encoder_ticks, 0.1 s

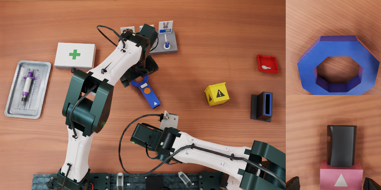R joints 65 90 46 -41 14 76, 145 -35 30, 25 -4 -97, -20 -98 -1, 62. L joints -28 130 101 -63 0 -57, 382 53 33, -1 0 -100, 49 -87 0, 95. Camera 22 29 897, 32 1 -95, -1 -100 -1
2790,3077,2569,1577,2207,2912,62,1729,3523,3200,1336,2047,1404,95

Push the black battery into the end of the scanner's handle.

2775,3084,2532,1619,2209,2891,62,1735,3540,3189,1365,2047,1398,96
